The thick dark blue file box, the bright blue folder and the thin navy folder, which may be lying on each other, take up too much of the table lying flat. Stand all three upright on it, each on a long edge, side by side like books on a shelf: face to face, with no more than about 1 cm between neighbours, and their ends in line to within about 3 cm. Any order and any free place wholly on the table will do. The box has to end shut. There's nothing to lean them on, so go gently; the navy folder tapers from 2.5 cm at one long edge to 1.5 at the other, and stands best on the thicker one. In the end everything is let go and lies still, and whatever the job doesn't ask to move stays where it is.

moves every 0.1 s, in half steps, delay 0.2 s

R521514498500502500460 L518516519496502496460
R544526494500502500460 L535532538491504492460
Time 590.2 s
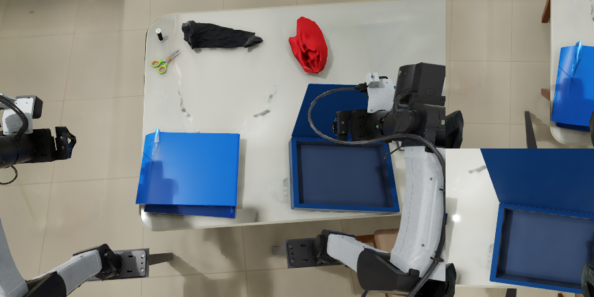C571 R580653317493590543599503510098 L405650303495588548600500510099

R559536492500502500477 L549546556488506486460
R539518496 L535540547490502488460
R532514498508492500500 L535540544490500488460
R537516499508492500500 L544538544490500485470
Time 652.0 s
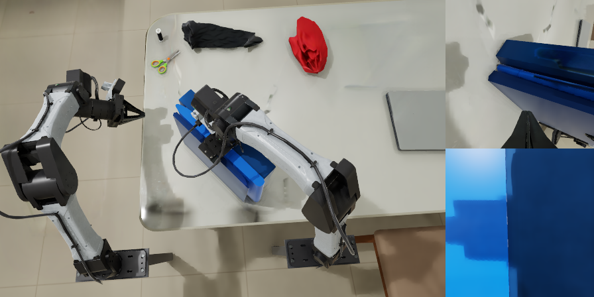C571 R502691317489599511570500571098 L439699345581556517556417505000

R503496497
R504498496
R504498496
R504498496
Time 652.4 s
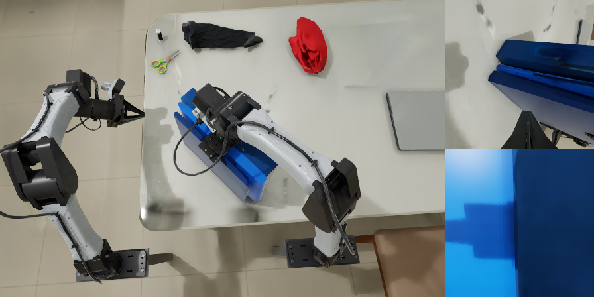C571 R502691318489599511570500571098 L439699345581556517556417505000

R505498494
R504498496
R504498496
R506498497
R506496497
R504496498
R501496499
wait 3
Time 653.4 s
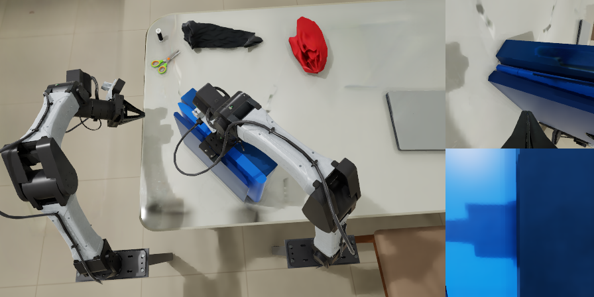C571 R502690317489599510570500571098 L439699345581556517556417505000

hold
R499488501
R499476501503500503500
R499466501506500505500
R500462500507500507500
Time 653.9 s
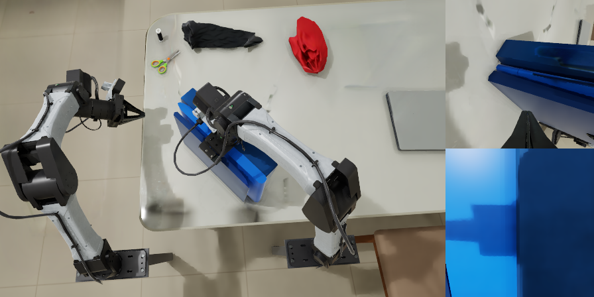C571 R502688317489599510570500571098 L439699345581556517556417505000

R501454501510500510500
R503442503515502514500
R504436504516502518500
R504438504516500518500
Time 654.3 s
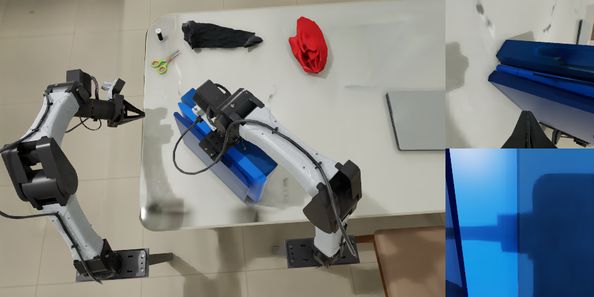C571 R502685317487598513570500571098 L439699345581556517556417505000

R508432500519500521500
R511426497522500523500
R514414491525500526500
R514406488526500527500
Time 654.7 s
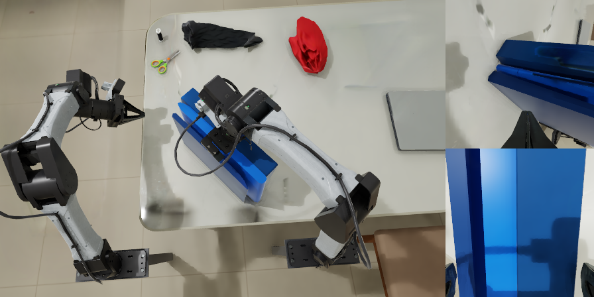C571 R504674317479595521570500571098 L439699345581556517556417505000

R507436496519500521500
R501470501510500512500
R495502506
R492514509
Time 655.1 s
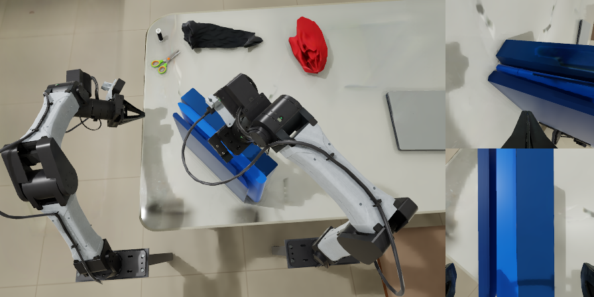C571 R507660314468589531570500571098 L439699345581556517556417505000

R492514509
R492512509
R492508509
R493504507
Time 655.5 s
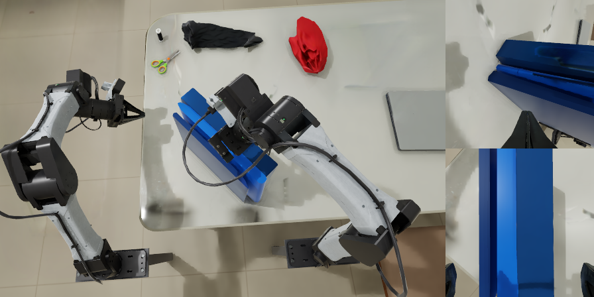C571 R507661314468590531570500571098 L439699345581556517556417505000

R496502504
R497504503
R500504500
hold
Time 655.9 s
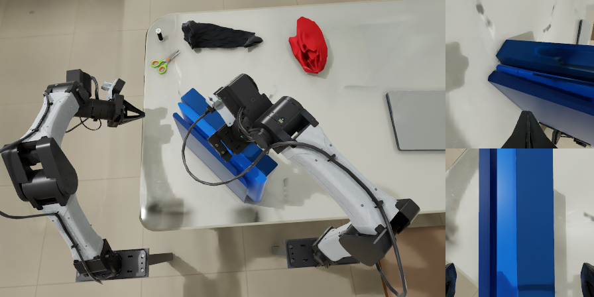C571 R506661315467589532570501571098 L439699345581556517556417505000

R500504500
hold
hold
hold
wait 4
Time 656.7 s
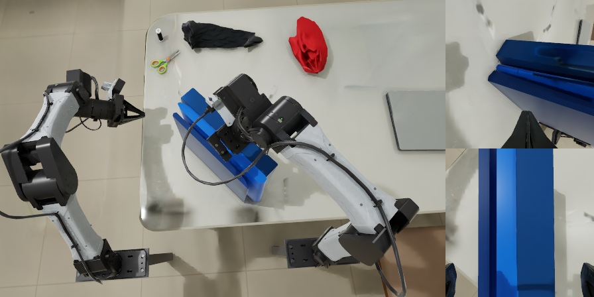C571 R506662315467589532570501571098 L439699345581556517556417505000

hold
hold
hold
hold
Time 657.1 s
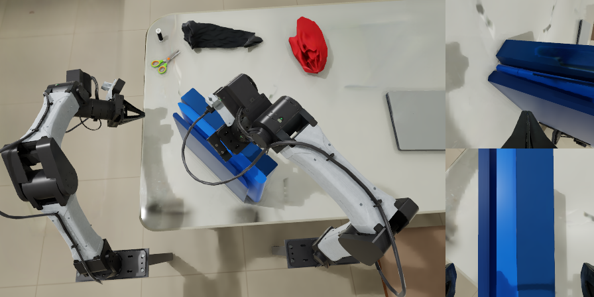C571 R506662315467589532570501571098 L439699345581556517556417505000

hold
hold
hold
hold
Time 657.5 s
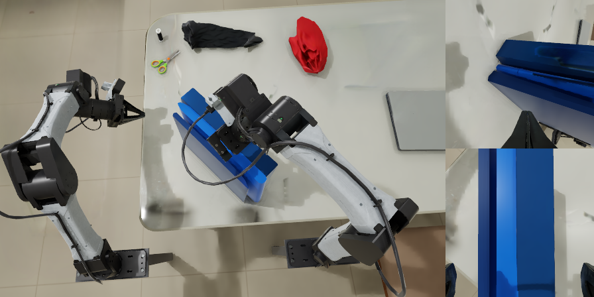C571 R506662315467589532570501571098 L439699345581556517556417505000

done
